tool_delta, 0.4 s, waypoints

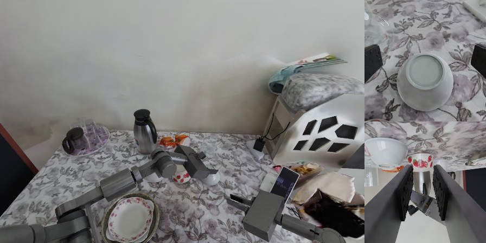R 207 693 375, -69 41 60, -67 -6 -74, 20. L 134 688 555, 71 60 36, 47 -1 -88, 94. Base. Camera 798, 0 61 79, 100 0 0

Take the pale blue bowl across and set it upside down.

R501501500499501501501 L509500479501499500500 B500500500
